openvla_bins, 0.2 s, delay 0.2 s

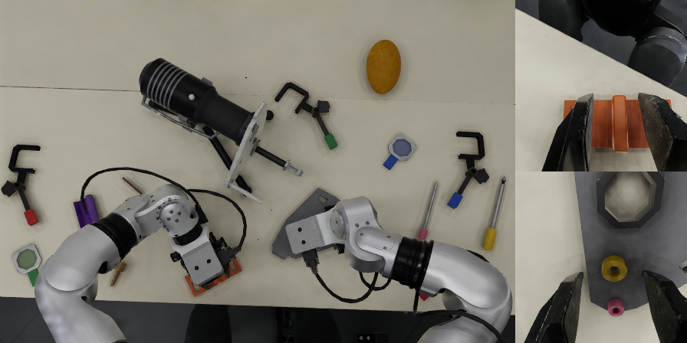R 136 107 806, -1 25 97, -27 -93 24, 42. L -71 183 787, 35 77 53, -87 47 -11, 32. Camera 840, 0 -25 -97

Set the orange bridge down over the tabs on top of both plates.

128 128 128 128 128 128 116 128 128 128 128 128 128 85
